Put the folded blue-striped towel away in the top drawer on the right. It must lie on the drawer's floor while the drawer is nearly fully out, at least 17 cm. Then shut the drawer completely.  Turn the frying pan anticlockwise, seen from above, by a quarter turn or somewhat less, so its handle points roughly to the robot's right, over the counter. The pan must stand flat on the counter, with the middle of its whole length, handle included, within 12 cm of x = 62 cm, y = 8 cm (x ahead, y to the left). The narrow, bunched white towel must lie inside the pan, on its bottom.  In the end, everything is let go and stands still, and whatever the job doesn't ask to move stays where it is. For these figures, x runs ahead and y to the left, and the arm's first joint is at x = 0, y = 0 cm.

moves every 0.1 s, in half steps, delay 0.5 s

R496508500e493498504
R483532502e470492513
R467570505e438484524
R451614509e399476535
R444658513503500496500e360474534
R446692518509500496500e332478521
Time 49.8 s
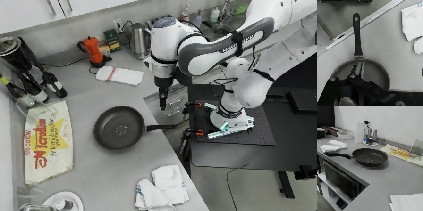C556 R505657359502599483493483402085e620566383

R456710524513498496500e316488503
R469710531521496498500e318500479
R479694539525496501500e332510459
R488666544526494503500e355518447
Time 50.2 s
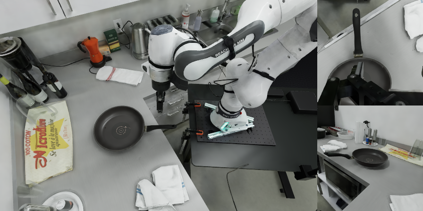C556 R500669360500598482493482402085e611565385

R492628542524494504500e386520447
R492586533518496504500e422518461
R492546520511498504500e457512477
R492516511506500504500
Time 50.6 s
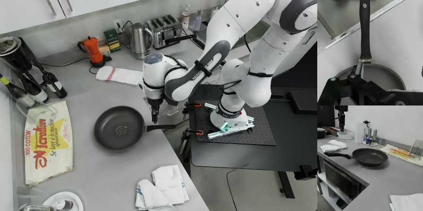C556 R496699364502599489494489401085e589563386

R491500504
R492494502
R491494500
R493494499
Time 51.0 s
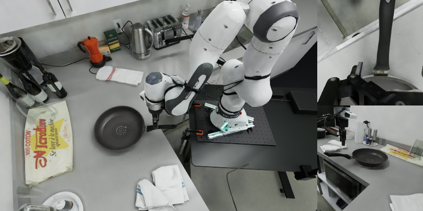C556 R496716369502600499497499400085e574565380

R493494499
R496496500
R497496499
R498496501
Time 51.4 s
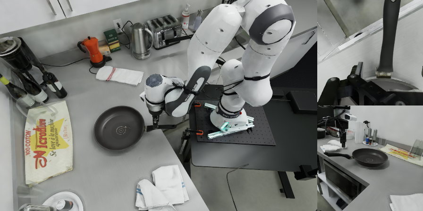C556 R496716370501600500497500400085e572566379

hold
hold
hold
hold
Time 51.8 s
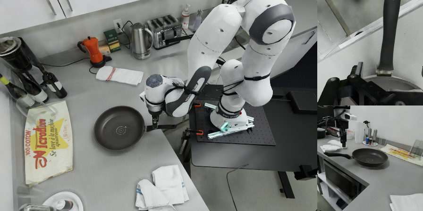C556 R495716370500600500497500400085e572566379

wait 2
R504520498500500500491
R504540498500500500491
R503570496500500500480
R503598496499500498488
R503612496501498497480
R501618502501498497489
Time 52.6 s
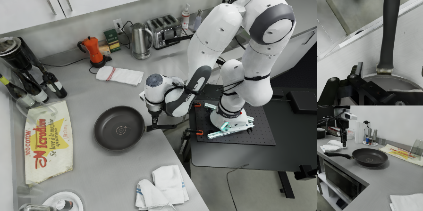C556 R495716370500600500497500400083e572566378

R495598507502498499487
R491578509
R488552508
R489532505
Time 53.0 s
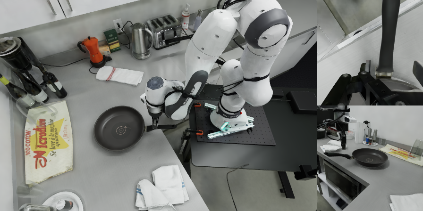C556 R495723369499600499496499400063e566569375

R490522503500500500460
R494516501500500500460
R496516502499500498460
R497516504499500498463
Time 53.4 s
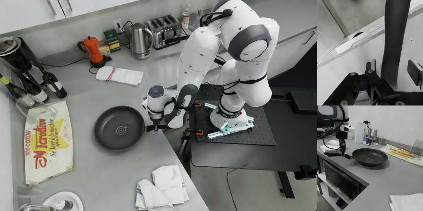C556 R496734369500600500497500400049e557573370

R499516503499500498472
R499514503500500500473
R499514503500500500473
R499514503
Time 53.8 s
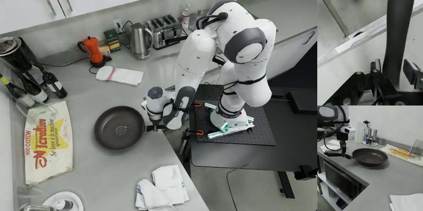C556 R495735369500600500497500400028e555575370

R499514503
R497514504
R499514503
R497514504
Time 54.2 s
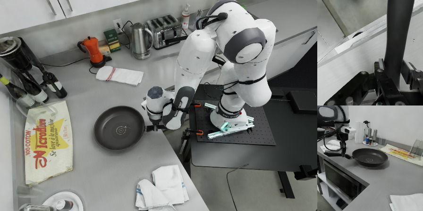C556 R495735369500600500496500400027e554575370

R497514504
R497514504
R497514504
R497514504
R497514504
R497514504
R497514504
R498510514500492500490
R498504523500486500490
R495504547500472500490
R493504566502460499490
R486504583502452499490
R480506590502448499490
R473506589500446500490
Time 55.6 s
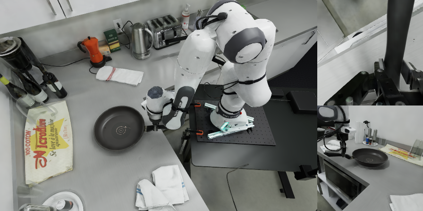C556 R495735370500600500499500400027e554575371

R466506584499444498490
R458506577501442497490
R452506573501442497490
R442506567501440497490
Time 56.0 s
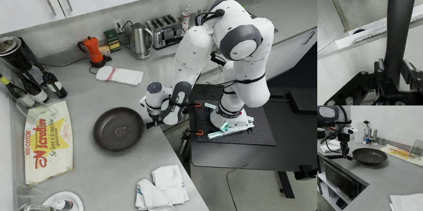C556 R493735379499600500519500402027e553575375

R437506563501440497490
R428506558501440497490
R424506554501442497490
R417506548501442497490
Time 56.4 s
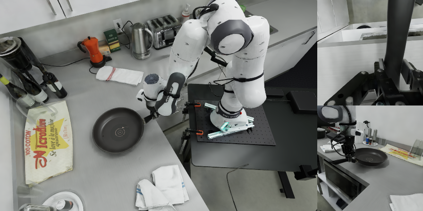C556 R488735392499600500545500410027e550576382

R412506544500440496490
R407506538500440496490
R402506533500440496490
R401506525499442498490
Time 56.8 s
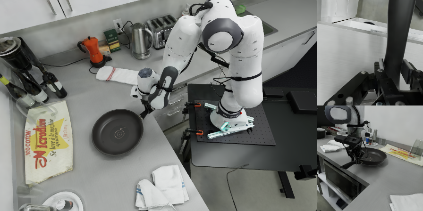C556 R479735401499600500567501426027e547579388

R406508518499446498490
R421508512501456497490
R432508507501464497490
R444508504501470497490
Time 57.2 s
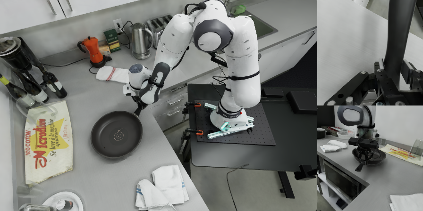C556 R465735408499600500587501450027e541584393

R452508502501474497490
R458508501501478497490
R465508502501480497490
R471508501501484497490
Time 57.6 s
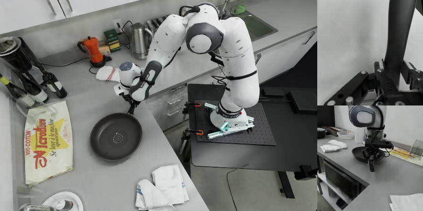C556 R454735410499600500595501470027e537589395

R473508500501486497490
R475508499499486498490
R475508499499486498490
R479508499499488498490
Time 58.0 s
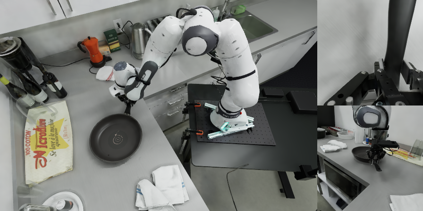C556 R450735410499600500598501478027e535591396

R485508501501492497490
R489508501501494497490
R493508499
R496508500
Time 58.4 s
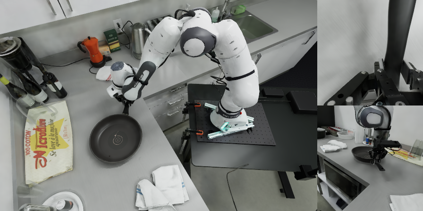C556 R446735410499600500599501484027e534593397

R496508500
R497508499
R500508500
R502508499
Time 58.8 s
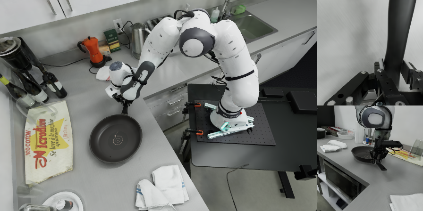C556 R445735410499600500599501486027e533593397

R502508499
R504508498
R504508498
R504508498
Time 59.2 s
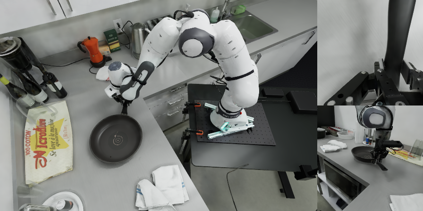C556 R444735410499600500599501488027e533594397

R504508498
R504506498500502500528
R504506498500502500528
R504504498500502500528
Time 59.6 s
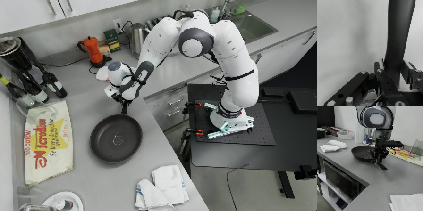C556 R444735411500600500599500488027e533594398

R502496499500502500520
R497450504501502502512
R497408504
R524374513503492496500
R556352519507482492500
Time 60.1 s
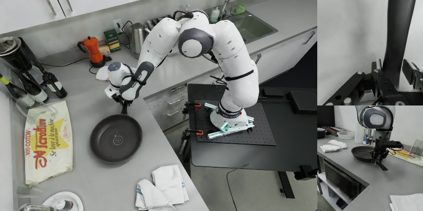C556 R445736410501600500599499489043e533595398

R613380533512460483489
R663418544517442476489
R701458549520428472484
R716478553521424470493
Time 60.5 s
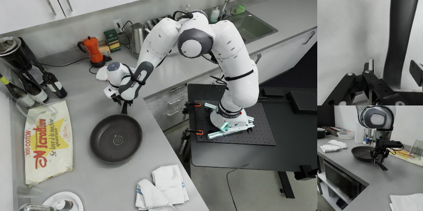C556 R443732410501600500599499489055e534592397

R719488554521420467487
R716490553521420467493
R703506557525420465490
R689522560527422464500
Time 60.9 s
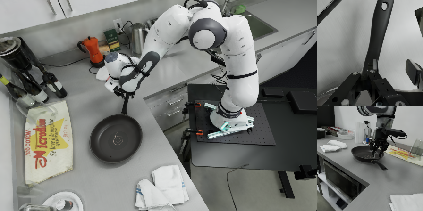C556 R457720417511599509598488513043e543584396

R665548561532426462500
R641570559538430459500
R619592559539436458500
R605608562543440456500
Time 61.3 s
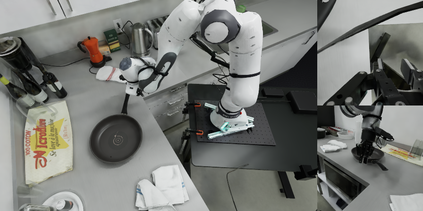C556 R489723429524592532578462550027e550578395

R595618569545442455500
R589624576547444456500
R566618574542452463500
R548614570537460470500
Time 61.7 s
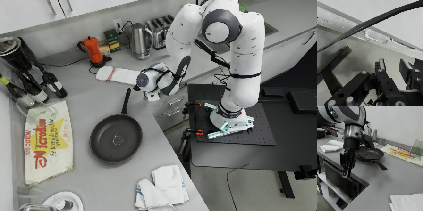C556 R509734440526577559545437563025e545582394

R524600562528470479500
R511588557521478485500
R503562546513486491500
R498540537511490495500
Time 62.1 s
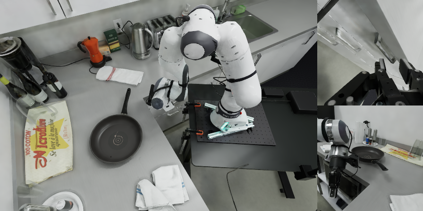C556 R522749449522558578515419557025e531596391

R498514523506494499500
R498496514
R499486507
R502480504
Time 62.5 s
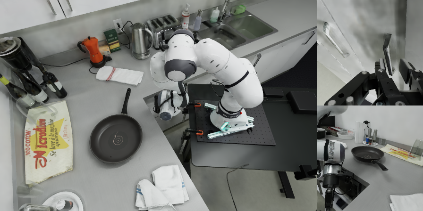C556 R525766457516547587498412548025e519616389

R504478503
R505480502
R508484498
R509488496
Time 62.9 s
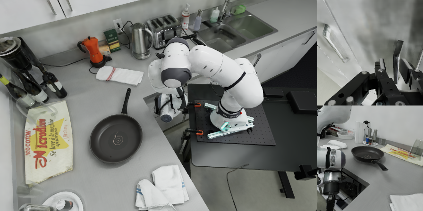C556 R525769459515545588497411546025e517622388

R508490494
R504492496
R501496497
hold
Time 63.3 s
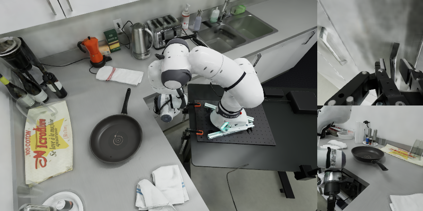C556 R524768460514544589497410544025e517622387

hold
hold
R503504501
R501504502
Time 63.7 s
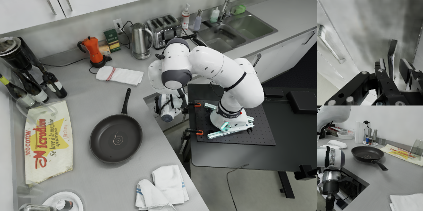C556 R525766460514544589497411545025e517621386

hold
hold
hold
hold
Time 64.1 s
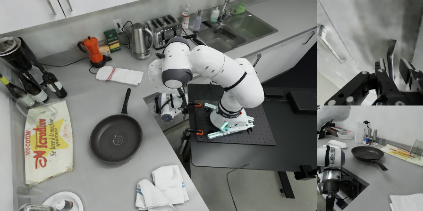C556 R525766460514545588497411545025e518620387

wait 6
R501506511
R506510521
R510512533
R513516540
R512518541
R511520539
R505520533
R504520530
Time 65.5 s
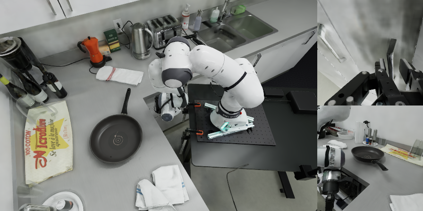C556 R526767461515545588497411546025e518621388

R501518524
R500516518
R499514512
R497512508
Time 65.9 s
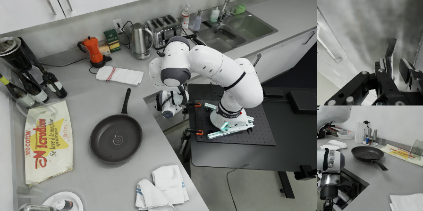C556 R528768467516545588496411546025e517623391

R498508505
R497508504
R497506504
R497506504
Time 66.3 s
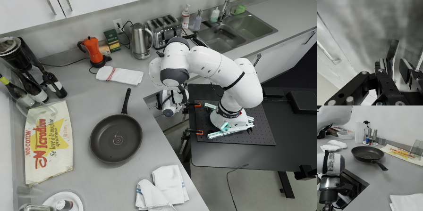C556 R529769470516545588496411546025e517624392

R497506504502500504475
R499504503501500502475
R498502501500498500478
R497504499500500500484
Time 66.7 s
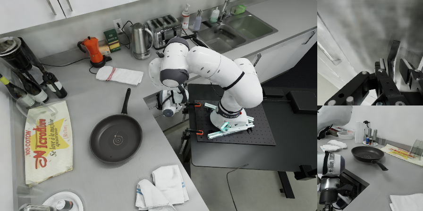C556 R528770470515545588496411546025e517625392

R497504499500500500484
R497504499500500500484
hold
hold
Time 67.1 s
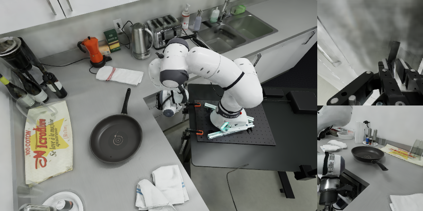C556 R528770470515544588497411545016e517626392

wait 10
R503504492497502495490
R505504484494506492490
R516502465492514484490
R525502447490522476490
R535502427490524476490
R545502411492522479490
R550502399493518486490
R555502392494514487490
R556502389492512488490
R557502386492512488490
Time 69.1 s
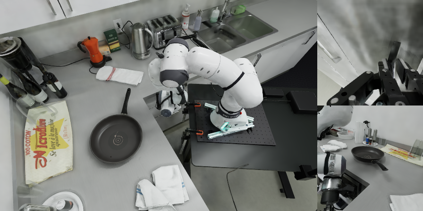C556 R529770469523544587494411546016e517626391

R551502401493512490490
R542502414492512493490
R532502435492510493490
R524502450491508496490
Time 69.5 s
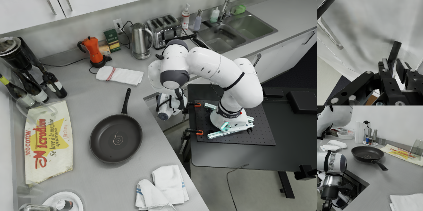C556 R534770460530541586493411545015e516626388

R518504460491506496490
R517502462491506496490
R517502462491506496490
R517504462491506496490
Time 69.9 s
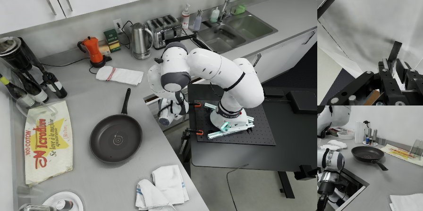C556 R538770452533540585492411545015e516625386

R517504462491506496490
R517502462491506496490
R508502480496504497514
R501502497500500500514
R499500494500500500519
R499494494502500499511
R491486478502500499506
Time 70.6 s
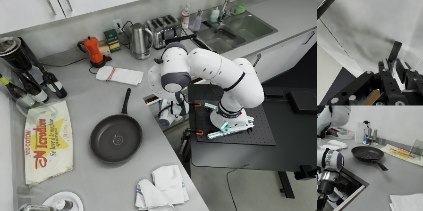C556 R538770452534540585492411545015e516625385

R482478460
R466464450490494498505
R458448447479488497500
R451428460461482497500
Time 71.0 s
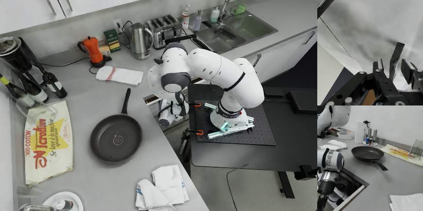C556 R538771452533541585493412546034e516626385

R452412470445474496500
R455404487436472496500
R462404495433472496500
R462420504434470493500
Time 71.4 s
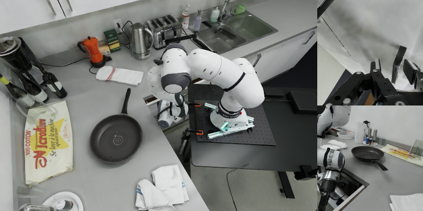C556 R533772447530545584492413549040e517622385

R459438507437468491500
R455452513449468492500
R459468512456470493500
R472478503473478496500
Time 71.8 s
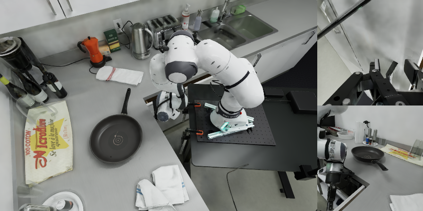C556 R522765445519567572484430570040e523609389

R484484499485486496500
R492486493494494496500
R496486491
R498486492
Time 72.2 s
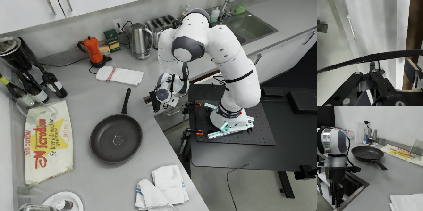C556 R515760447512585551471454584039e531597400

R498486492
R499486494
R502486495
R505488497
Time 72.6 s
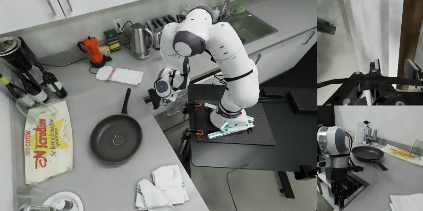C556 R513760448511588546466460585039e533596404

R511492499
R509494500
R508498503
R504500503
